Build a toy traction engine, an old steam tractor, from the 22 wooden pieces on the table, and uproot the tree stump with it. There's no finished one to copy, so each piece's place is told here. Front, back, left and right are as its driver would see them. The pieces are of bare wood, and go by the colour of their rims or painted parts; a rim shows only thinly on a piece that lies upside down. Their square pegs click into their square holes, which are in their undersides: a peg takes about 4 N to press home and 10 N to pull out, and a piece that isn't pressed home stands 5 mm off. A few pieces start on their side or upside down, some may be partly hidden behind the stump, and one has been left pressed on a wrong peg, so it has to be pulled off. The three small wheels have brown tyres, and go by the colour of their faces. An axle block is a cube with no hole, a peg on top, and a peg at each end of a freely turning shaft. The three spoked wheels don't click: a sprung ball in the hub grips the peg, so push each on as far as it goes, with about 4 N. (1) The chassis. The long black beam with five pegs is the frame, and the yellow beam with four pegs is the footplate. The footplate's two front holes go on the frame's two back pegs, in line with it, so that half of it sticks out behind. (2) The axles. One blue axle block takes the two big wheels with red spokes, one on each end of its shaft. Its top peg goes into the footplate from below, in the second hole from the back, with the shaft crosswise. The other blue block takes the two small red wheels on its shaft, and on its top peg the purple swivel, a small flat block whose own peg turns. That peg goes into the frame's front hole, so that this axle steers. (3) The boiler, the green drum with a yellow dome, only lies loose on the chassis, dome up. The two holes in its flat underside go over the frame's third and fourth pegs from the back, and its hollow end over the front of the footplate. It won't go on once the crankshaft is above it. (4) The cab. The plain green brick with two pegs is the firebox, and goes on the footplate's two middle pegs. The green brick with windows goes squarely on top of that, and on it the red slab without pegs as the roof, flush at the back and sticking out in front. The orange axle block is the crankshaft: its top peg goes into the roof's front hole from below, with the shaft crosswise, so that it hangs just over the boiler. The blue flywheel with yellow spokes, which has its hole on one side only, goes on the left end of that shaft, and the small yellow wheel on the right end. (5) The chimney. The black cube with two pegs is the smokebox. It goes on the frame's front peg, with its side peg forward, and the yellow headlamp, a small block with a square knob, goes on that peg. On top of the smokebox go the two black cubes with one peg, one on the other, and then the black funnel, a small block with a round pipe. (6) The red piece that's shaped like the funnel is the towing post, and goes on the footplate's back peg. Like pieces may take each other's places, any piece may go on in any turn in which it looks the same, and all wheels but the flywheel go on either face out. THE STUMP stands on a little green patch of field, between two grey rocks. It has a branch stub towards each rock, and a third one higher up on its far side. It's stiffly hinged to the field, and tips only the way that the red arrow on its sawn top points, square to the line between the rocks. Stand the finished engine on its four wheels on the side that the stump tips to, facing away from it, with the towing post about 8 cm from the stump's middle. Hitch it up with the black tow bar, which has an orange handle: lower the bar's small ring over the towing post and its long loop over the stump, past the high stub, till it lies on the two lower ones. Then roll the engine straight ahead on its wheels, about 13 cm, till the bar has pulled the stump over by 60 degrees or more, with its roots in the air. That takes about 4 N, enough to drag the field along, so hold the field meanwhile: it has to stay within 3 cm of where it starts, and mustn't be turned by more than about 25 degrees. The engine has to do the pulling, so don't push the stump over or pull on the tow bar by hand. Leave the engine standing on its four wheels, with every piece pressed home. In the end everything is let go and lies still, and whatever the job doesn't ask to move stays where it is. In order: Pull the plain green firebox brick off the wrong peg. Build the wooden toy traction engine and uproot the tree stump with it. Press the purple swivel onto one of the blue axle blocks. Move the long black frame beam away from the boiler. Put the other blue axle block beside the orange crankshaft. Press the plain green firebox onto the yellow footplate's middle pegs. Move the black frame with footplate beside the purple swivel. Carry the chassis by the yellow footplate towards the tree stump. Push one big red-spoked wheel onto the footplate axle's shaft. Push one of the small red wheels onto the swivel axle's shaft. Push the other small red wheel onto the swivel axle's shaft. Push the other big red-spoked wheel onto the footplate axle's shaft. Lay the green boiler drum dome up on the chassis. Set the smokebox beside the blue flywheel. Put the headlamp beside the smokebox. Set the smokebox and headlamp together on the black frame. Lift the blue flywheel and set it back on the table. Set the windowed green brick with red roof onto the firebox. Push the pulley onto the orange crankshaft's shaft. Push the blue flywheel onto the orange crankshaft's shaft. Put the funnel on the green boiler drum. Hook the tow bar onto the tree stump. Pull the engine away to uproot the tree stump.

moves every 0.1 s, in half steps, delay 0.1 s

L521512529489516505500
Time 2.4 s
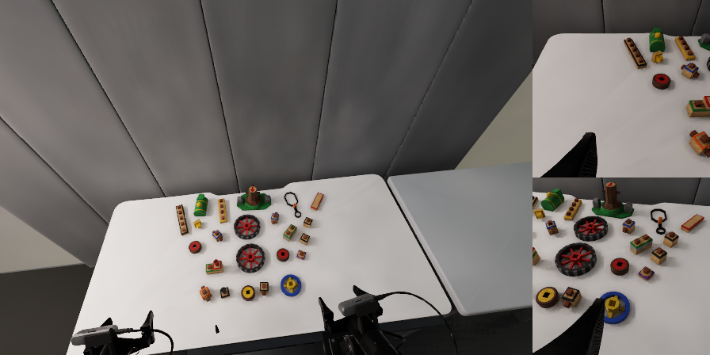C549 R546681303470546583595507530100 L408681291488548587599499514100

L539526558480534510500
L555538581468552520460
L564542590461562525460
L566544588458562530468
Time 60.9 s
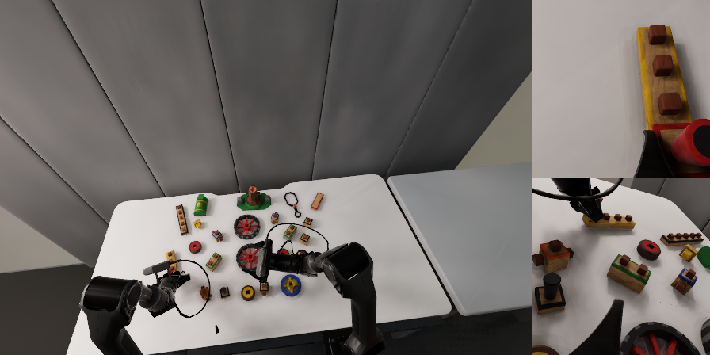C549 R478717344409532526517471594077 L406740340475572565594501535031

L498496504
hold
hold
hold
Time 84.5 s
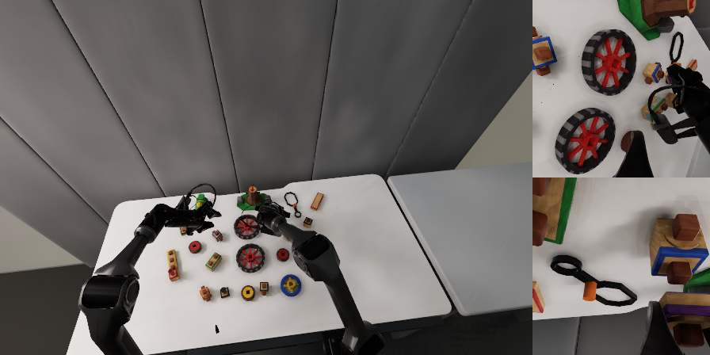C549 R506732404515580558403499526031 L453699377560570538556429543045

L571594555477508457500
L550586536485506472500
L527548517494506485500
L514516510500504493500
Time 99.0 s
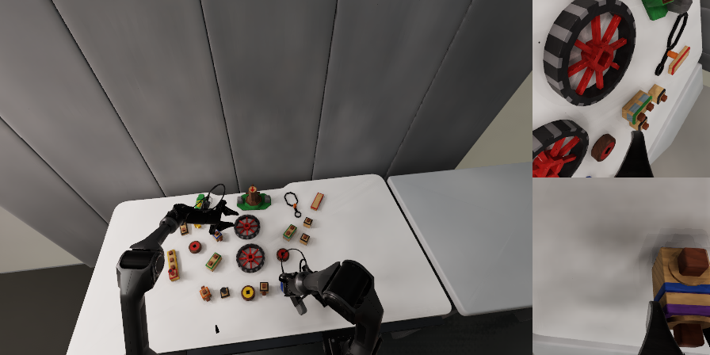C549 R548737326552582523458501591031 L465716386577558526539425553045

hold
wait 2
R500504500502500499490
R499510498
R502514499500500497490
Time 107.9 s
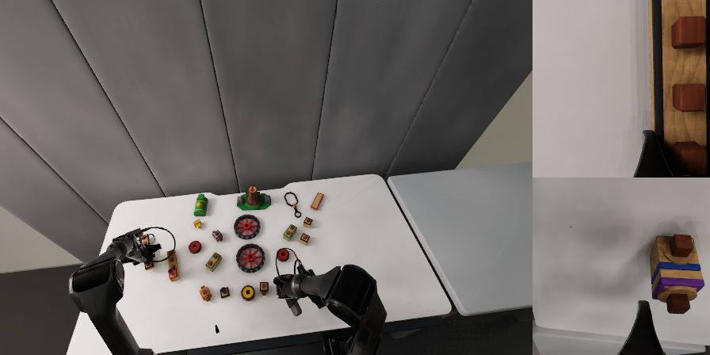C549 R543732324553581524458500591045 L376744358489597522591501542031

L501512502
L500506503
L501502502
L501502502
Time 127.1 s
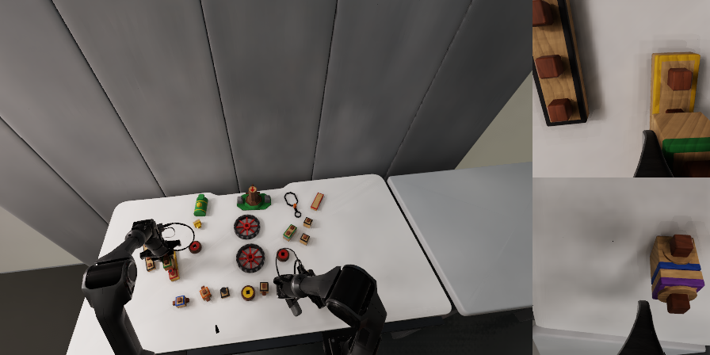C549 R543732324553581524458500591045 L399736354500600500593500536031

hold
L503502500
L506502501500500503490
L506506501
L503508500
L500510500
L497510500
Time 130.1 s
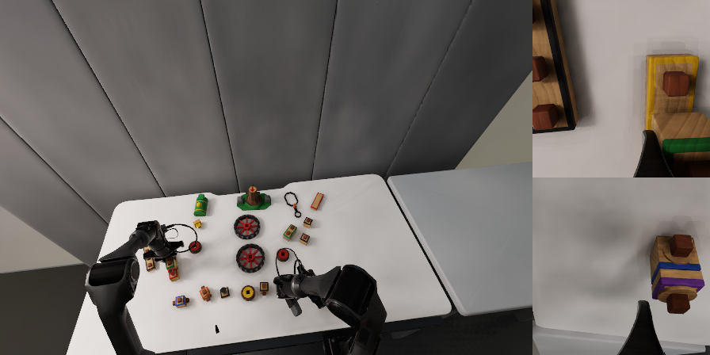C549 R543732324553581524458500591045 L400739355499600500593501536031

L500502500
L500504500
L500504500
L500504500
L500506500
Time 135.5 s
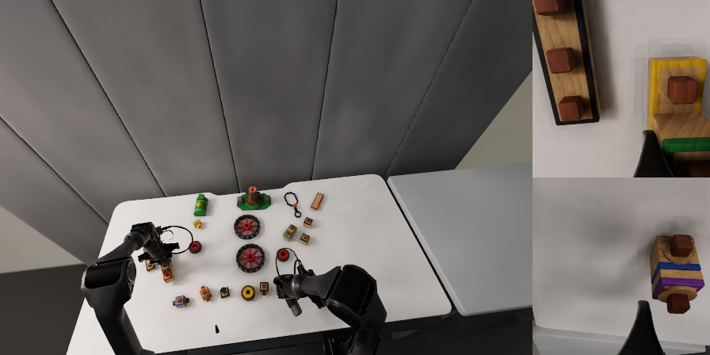C549 R543732324553581524458500591045 L394737352499600499593501538031

L409464489506490501490
L450486496506496501490
L486490505
L499488508
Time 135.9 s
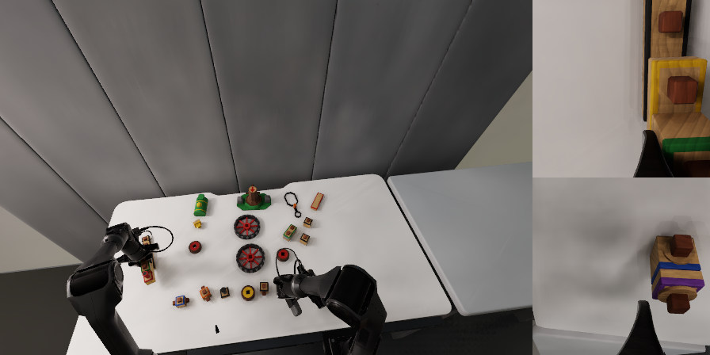C549 R543732324553581524458500591045 L380734349499600499590501543031

L503486508
L503486508
L503486508
L502484506
L502486506
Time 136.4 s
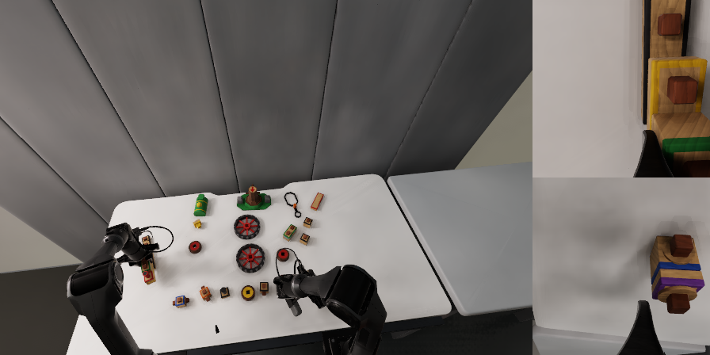C549 R543732324553581524458500591045 L380734349499600500591501542031

L501486504
L499488506
L499488506
L499490506
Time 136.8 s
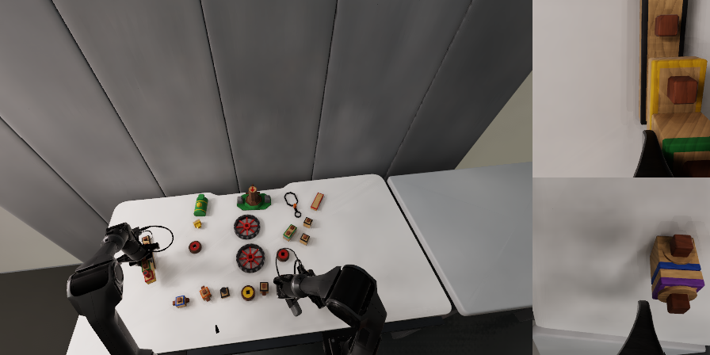C549 R543732324553581524458500591045 L380734350499600501590500543031

L500494503
hold
hold
hold
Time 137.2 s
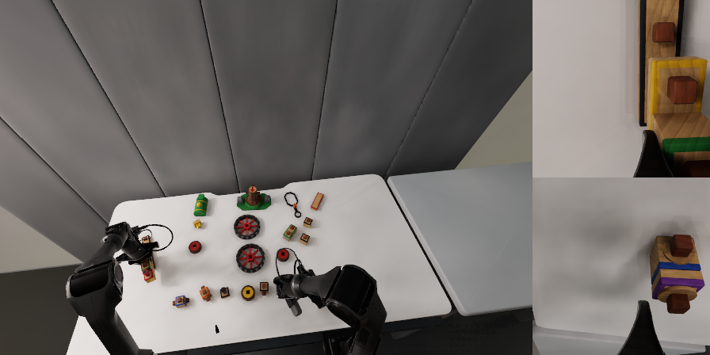C549 R543732324553581524458500591045 L380733350499600502591500542031

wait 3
L502502499
L503502500
L502506499
L499510498
L496512498
L498514497
L498514497
L498516497
L499516496
L499516496
L499516496
L499516496
L499514496
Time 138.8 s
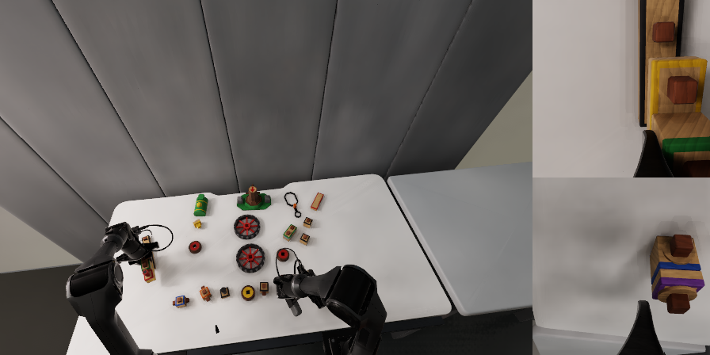C549 R543732324553581524458500591045 L380733350499600502591500542031

L499510496
L499506498
hold
hold
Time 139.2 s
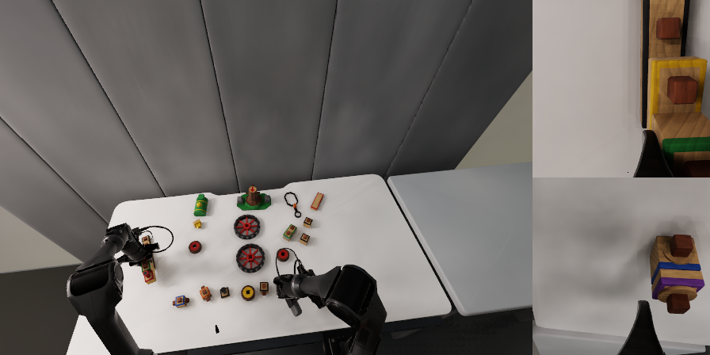C549 R543732324553581524458500591045 L380735350499600501591500542031

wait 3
L500500500
L500502500
hold
hold
L500502500
hold
L500504500
hold
hold
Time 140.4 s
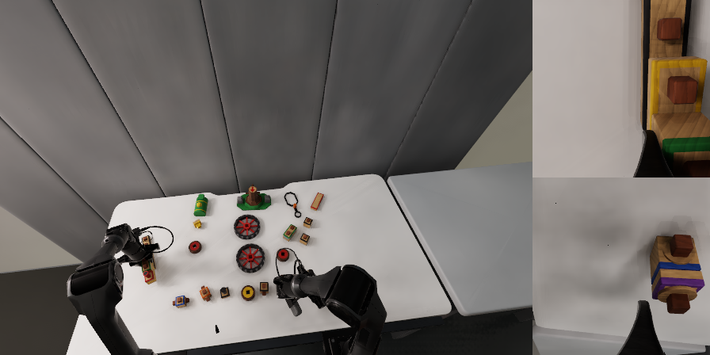C549 R543732324553581524458500591045 L380735350499600501591500542031

L500502500
L500504500
L500506500
L502506499
L502506499
hold
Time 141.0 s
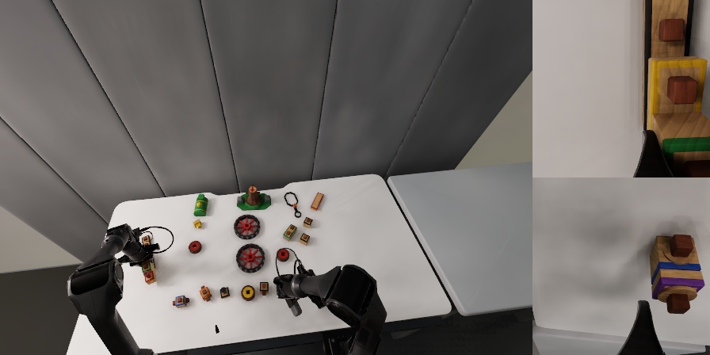C549 R543732324553581524458500591045 L380736350499600501591500542031

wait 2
L502506496499500498490
L502510496
L503518493496500498490
L501522492
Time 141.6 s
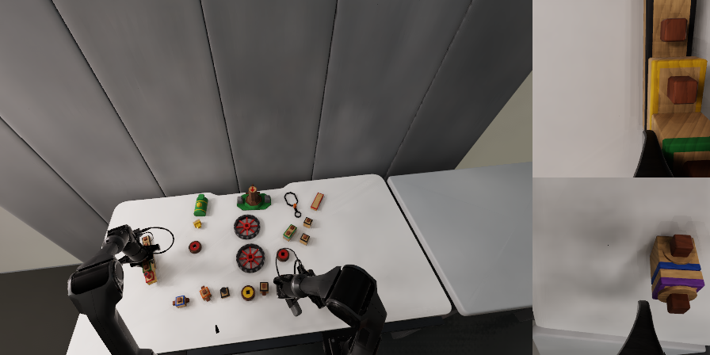C549 R543732324553581524458500591045 L380737350499600501591500542031

L501520492
L501520492
L501518492
L501518492
L501518492
L501518492
L501516492
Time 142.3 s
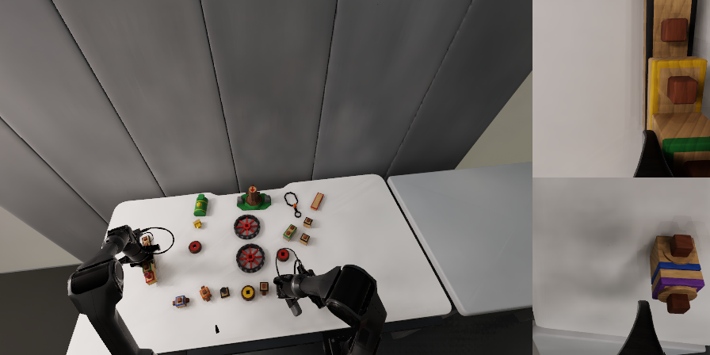C549 R543732324553581524458500591045 L380737350499600502591500542031

L503516493
L503512493
L501508494
L501506494
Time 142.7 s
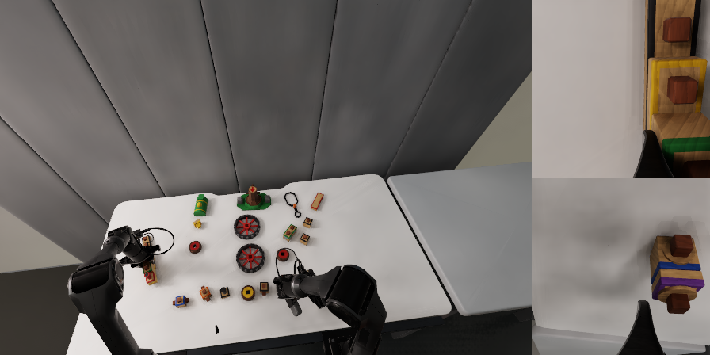C549 R543732324553581524458500591045 L380738350499600502591500543031

L501506494
L501506494
L501506494
L501506494
L501506494
L501506494
L503506493
L501506494
L502482499498500501490
L500458503501500502490
L540446474498504501490
L579434446498512501490
L612422423501520502490
L624418419505526504490
L626418418508528504490
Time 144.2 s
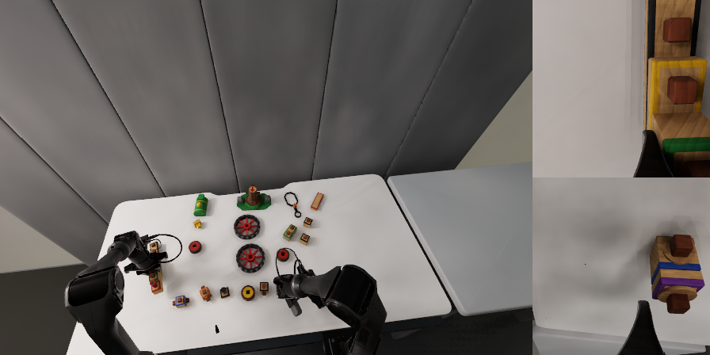C549 R543732324553581524458500591045 L393733339501600497593500536031

L623420417510526503490
L593452441510518503490
L563484465508508501490
L533506488508502501490
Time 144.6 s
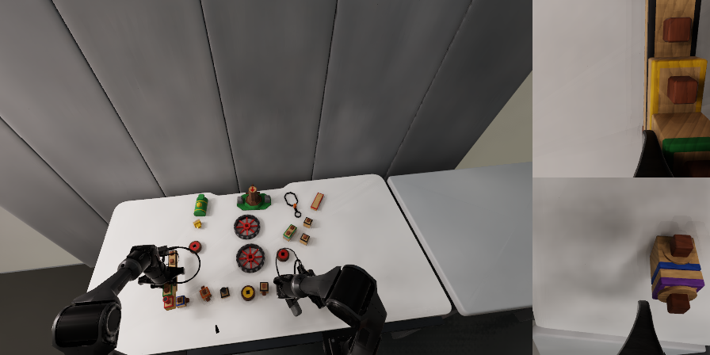C549 R543732324553581524458500591045 L412727324501600497597500523031

L518510504511500502490
L507498517511500502490
L503490518510500503490
L502484516508502501490
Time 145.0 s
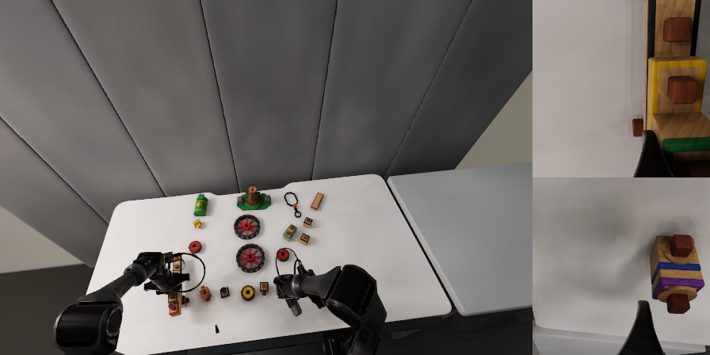C549 R543732324553581524458500591045 L415730322501600498597500523031

L500484514508502501490
L500484514508502501490
L500484514508502501490
L500484514508502501490
L499484513507500503490
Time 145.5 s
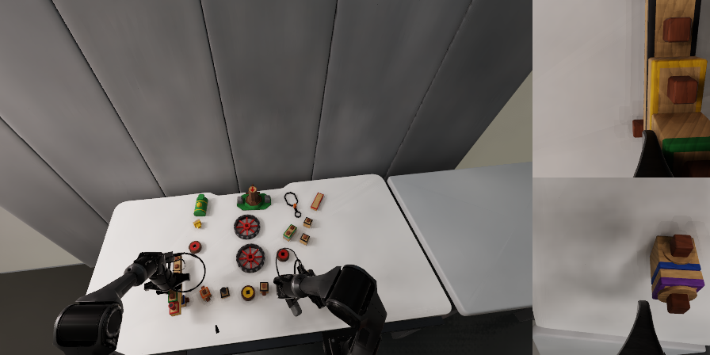C549 R543732324553581524458500591045 L415730322500600498598500522031

L500486510
L500490507
L501494504
L501496502
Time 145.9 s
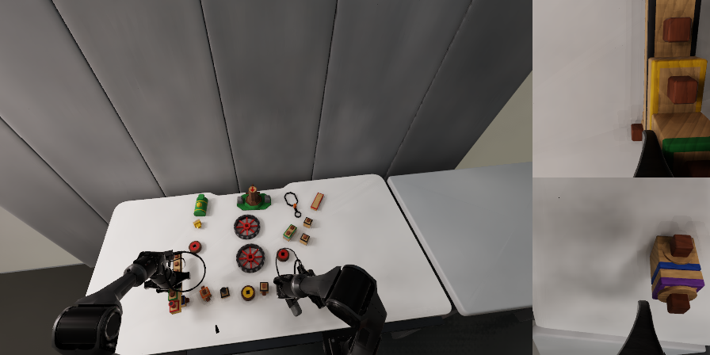C549 R543732324553581524458500591045 L415729324499600501598500522031

hold
hold
hold
hold
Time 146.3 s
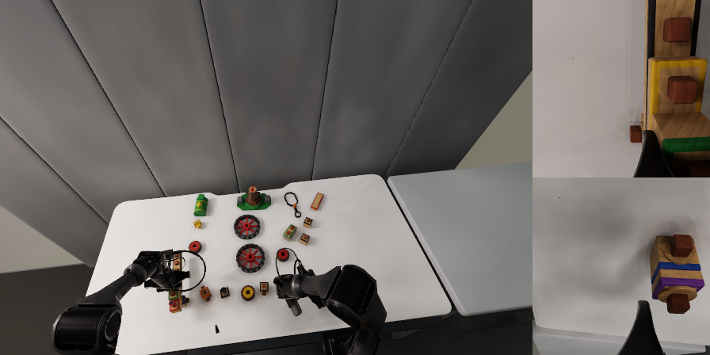C549 R543732324553581524458500591045 L415729324499600502598500522031

hold
L500502497
L502504496
L504508495
L505510497
L502512496
L503514493
L503516493
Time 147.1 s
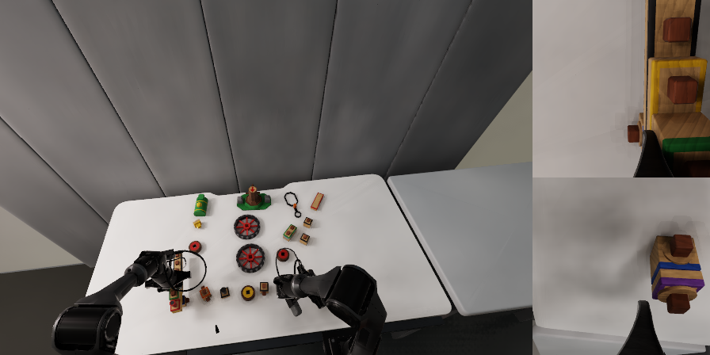C549 R543732324553581524458500591045 L416729324499600502597500522031

L503516493
L501516494
L501514494
L500514493
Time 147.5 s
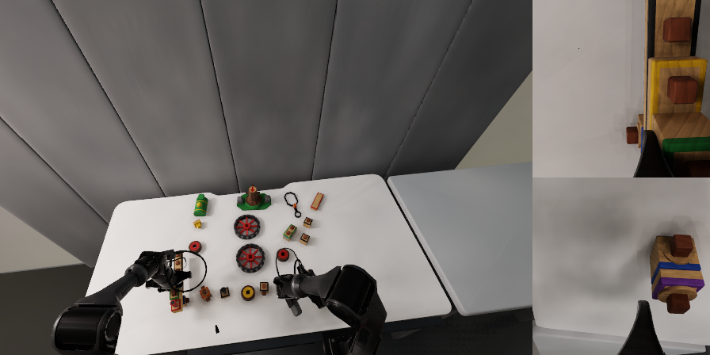C549 R543732324553581524458500591045 L416729324499600503597500522031

L500514493
L500514493
L500512493
L499508496
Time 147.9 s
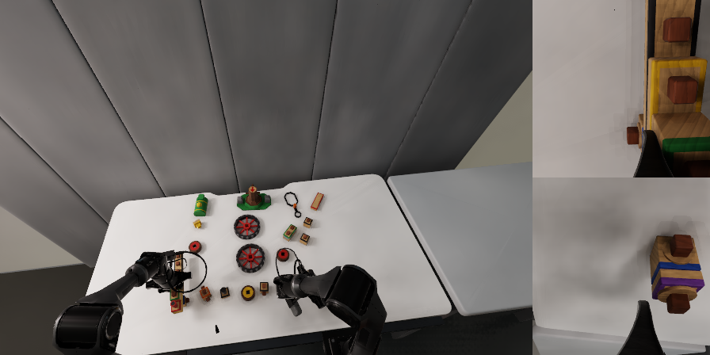C549 R543732324553581524458500591045 L416730324499600502597500522031

L500504497
hold
hold
hold
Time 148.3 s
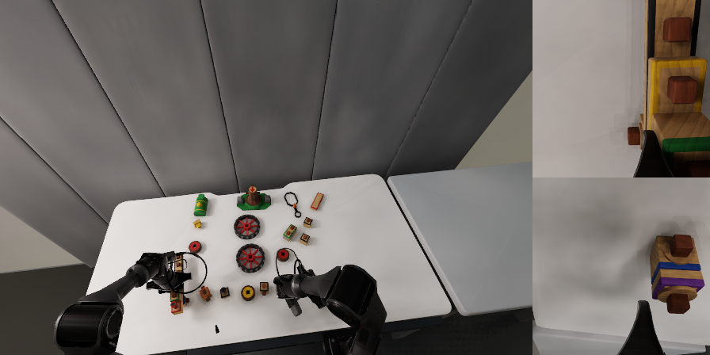C549 R543732324553581524458500591045 L416731323499600501598501522031

hold
hold
L500502500
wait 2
L500502500
hold
L500502500
L500502500
L501502502
L500502500
L500502500
L500504500
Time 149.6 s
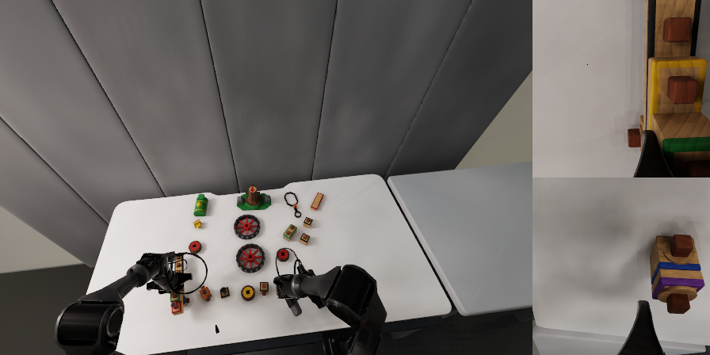C549 R543732324553581524458500591045 L416731323499600501597501522031

L500504500
L500506500
L500506500
hold
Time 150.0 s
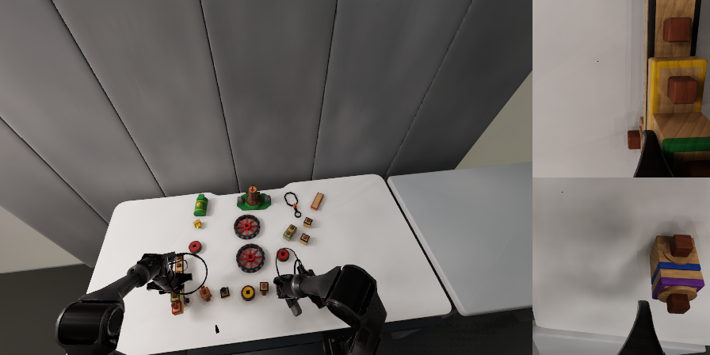C549 R543732324553581524458500591045 L416732323499600501598500522031

hold
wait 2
L500504500
L500506500
L501510502499502498490
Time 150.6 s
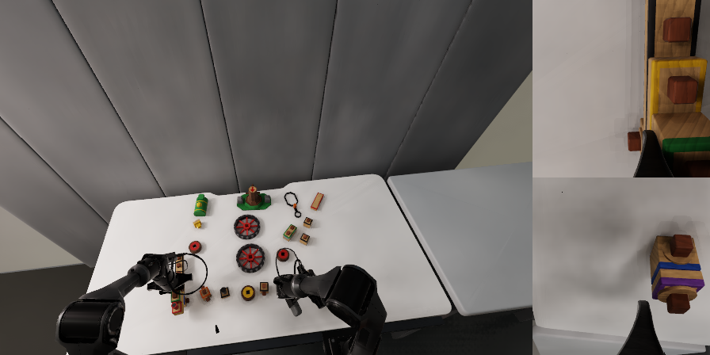C549 R543732324553581524458500591045 L416733323499600501598500522031

L501512502
L501512502
L498508501
L498506501
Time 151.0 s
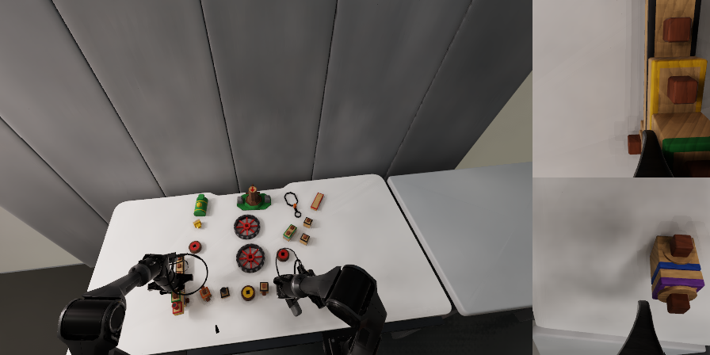C549 R543732324553581524458500591045 L416734323499600501598501522031

L498504501
L500504500
L500504500
L501504502
hold
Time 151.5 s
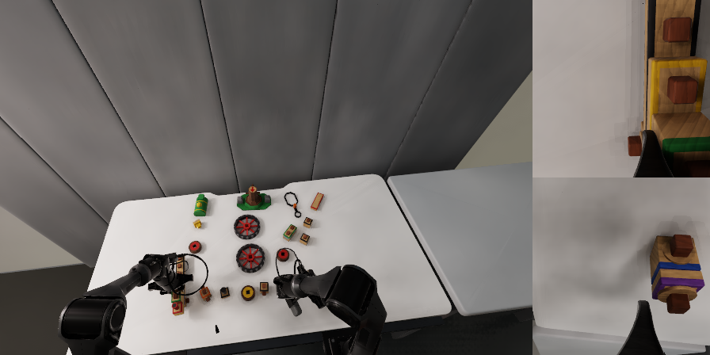C549 R543732324553581524458500591045 L417734324499600501598501521031

hold
hold
L500480500
L499460498
L498444514498530501490
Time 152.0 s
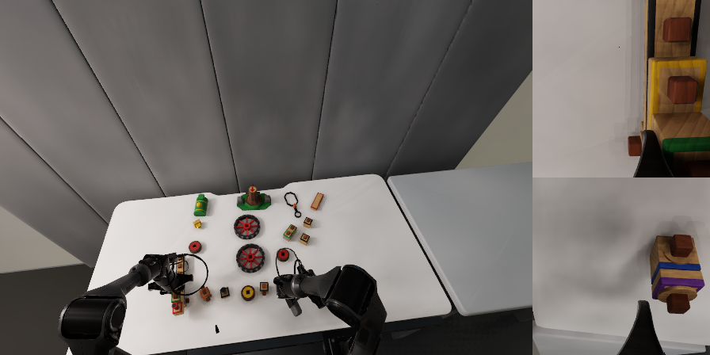C549 R543732324553581524458500591045 L417734323500600501598500521031

L499428533498560504490
L497436544498580504490
L496448542498588504490
L497464537495592506490
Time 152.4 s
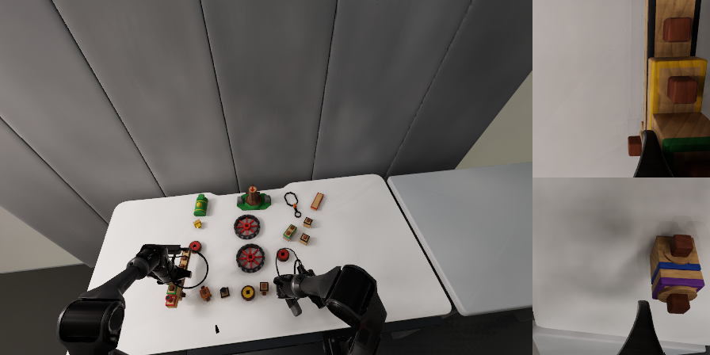C549 R543732324553581524458500591045 L416726329499600500600501491031

L497474534493592507490
L498482536493592507490
L497484537494592509490
L495490538494594509490
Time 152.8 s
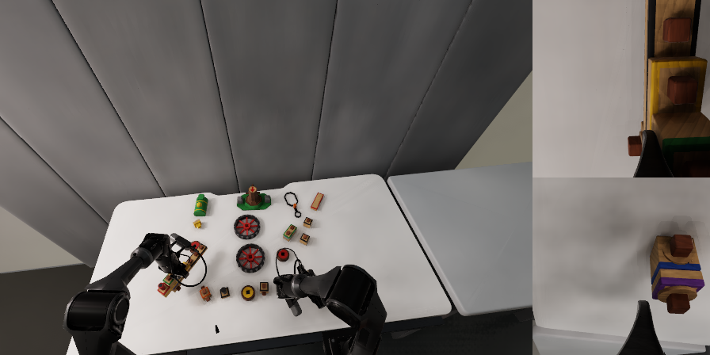C549 R543732324553581524458500591045 L416725335497600499583502444031

L495494538493594507490
L496510542493592507490
L495522545494588509490
L498528531497560507490
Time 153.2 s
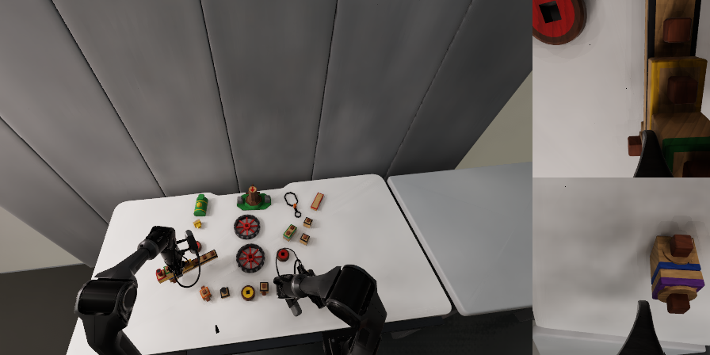C549 R543732324553581524458500591045 L416727341494600497545500411031

L498528518501532504490
L499512513502510503490
L499500506
L498492501
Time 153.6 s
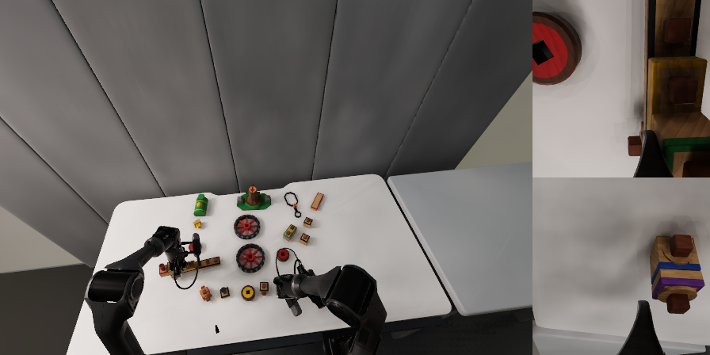C549 R543732324553581524458500591045 L415733344492600498527500404031

L500488500
L500488500
L500488500
L500488500
L499490498
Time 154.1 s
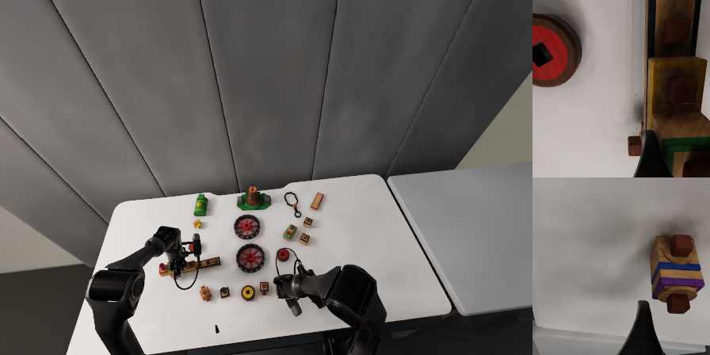C549 R543732324553581524458500591045 L415733344492600498526500403031

L498490501
L500490503
L500492503
L500494503
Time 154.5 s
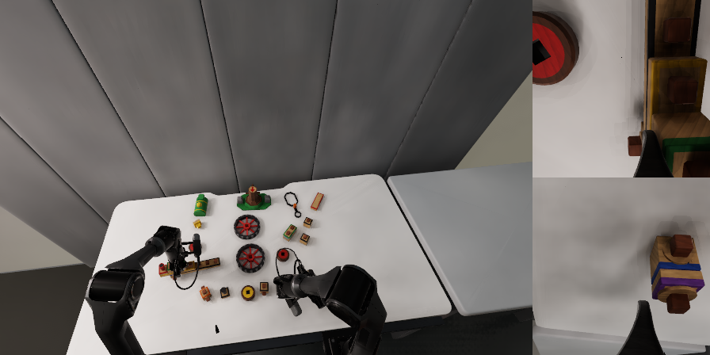C549 R543732324553581524458500591045 L415733344491600497526500403031

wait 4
L500506500
L497510500
L497514500
L498520501
L497518500
L499518498
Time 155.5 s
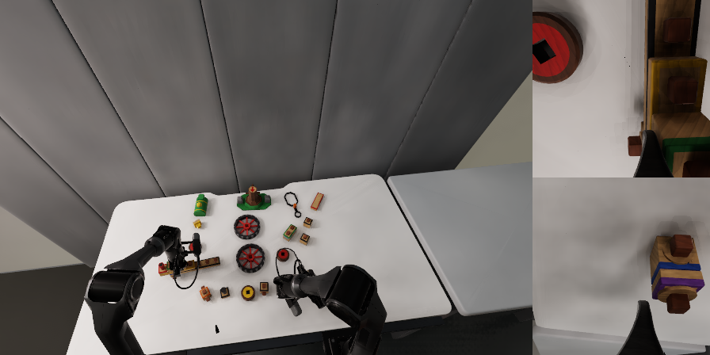C549 R543732324553581524458500591045 L415732344491600498526501403031

L499518496
L498516494
L498516494499500498514
L498516494499500498514
L498514494497500500512
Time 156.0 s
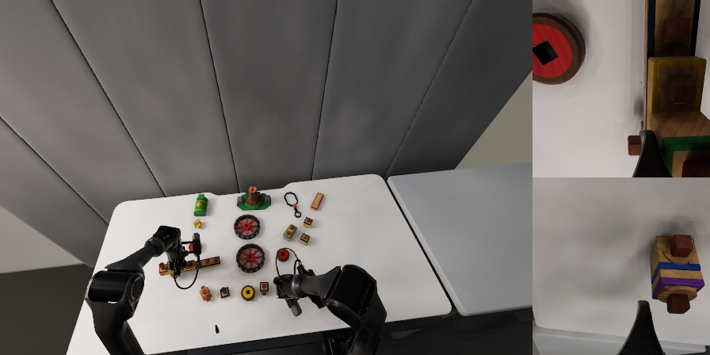C549 R543732324553581524458500591045 L415733345491600499526501403038

L498512494
L499508496
L499504498
hold
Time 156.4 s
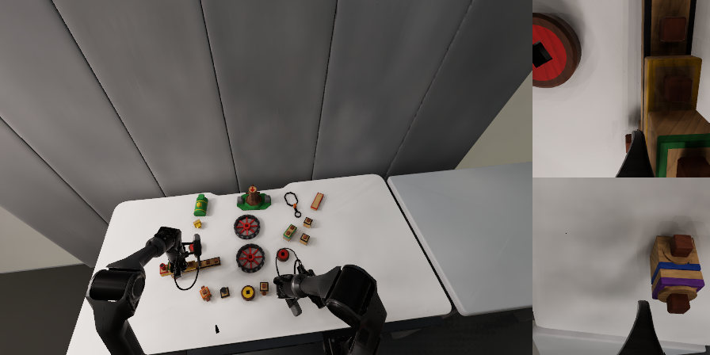C549 R543732324553581524458500591045 L415734344491600498526500403044

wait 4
R475484506511524512500 L504482499
R450468513520548525500 L506464498
R421462520530576538508 L493438507501500502500
R403462522534592544508 L480412517506500505500
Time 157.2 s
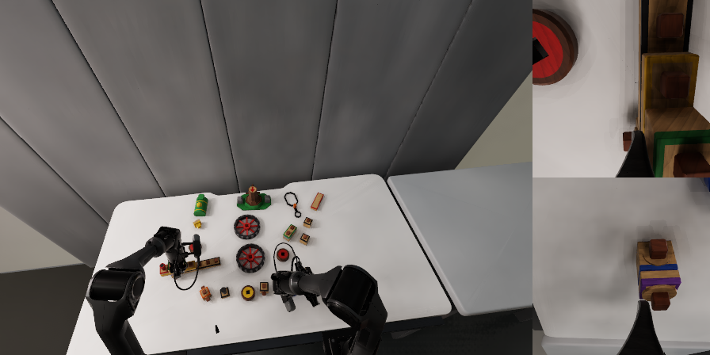C549 R538730326550584523471491595047 L415733344491600497526499404044

R394472524534602547505 L446396541516502518500
R391480523530606550500 L413390557522502531500
R390490525525608549500 L386400574527502542500
R388494526520610549500 L372410582532502548500
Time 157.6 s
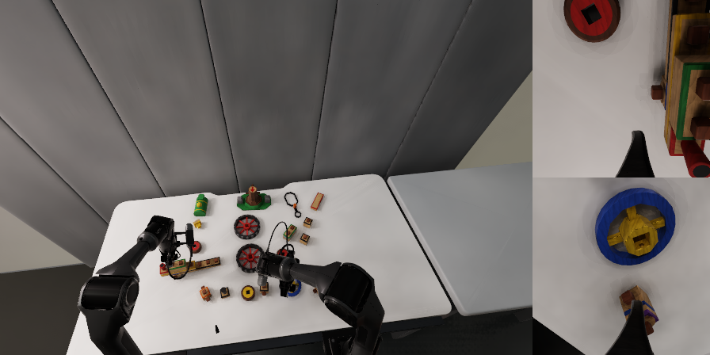C549 R519724331535592517530472591053 L406719351481598505524509403044

R385498525514612547500 L387434573527500542500
R384500526511612546500 L405454563523500533500
R379502527504614544500 L443474543513500518500
R379502530499616543500 L474486526509500509500
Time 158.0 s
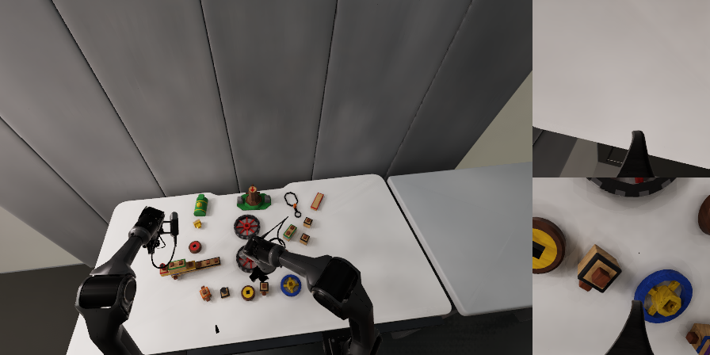C549 R499723336517598510583480553053 L389710361461590517519526405044

R376504532492616540500 L492490513505500504500
R374506531486616539500 L499490508
R373508529480614537500 L500492510
R372510530474614536500 L501492509
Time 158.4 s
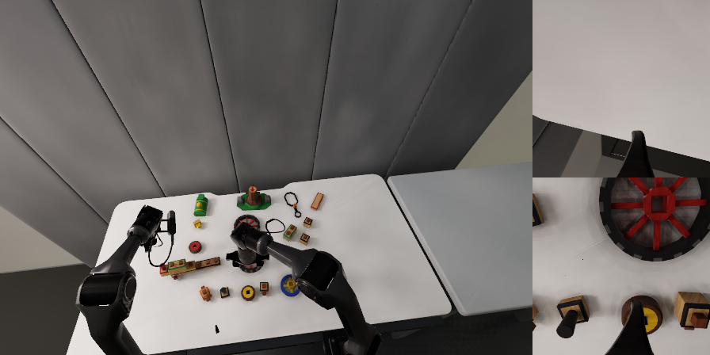C549 R478723341498600502600502492053 L386710362459589518518527406044

R370514534468612538500 L500492507
R368518535463612538500 L501494504
R366526536456610539500 L502496503
R363532539452608539500 L502498503
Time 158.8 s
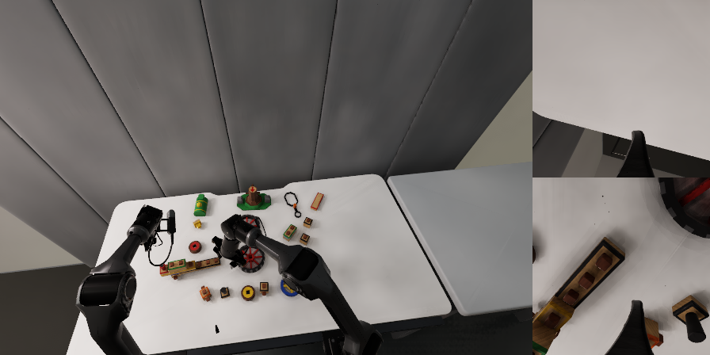C549 R457726346478597493574513434053 L386709363458589519518528406044

R385540535456590534500
R406546530461574528500
R445532522476544517500
R472514515487522509500
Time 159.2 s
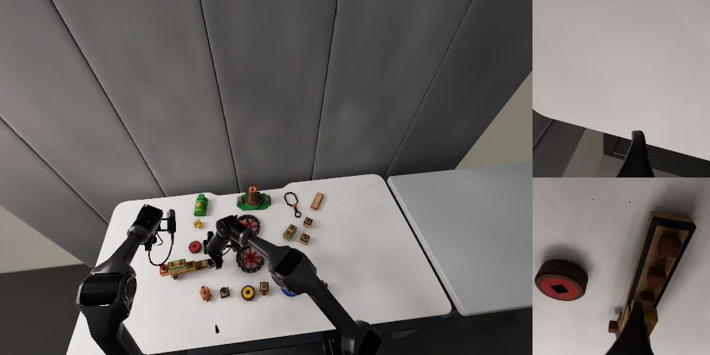C549 R440733349458590487533502406053 L386709364458589519518529406044

R489502513496510505500
R495496511501506504500
R499498508
R499500508
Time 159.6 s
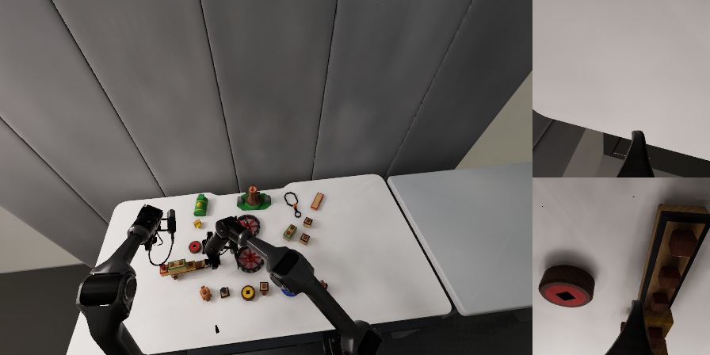C549 R438735350456589487528500404053 L386709364458589519518529406044

R499498508
R499498506
hold
hold
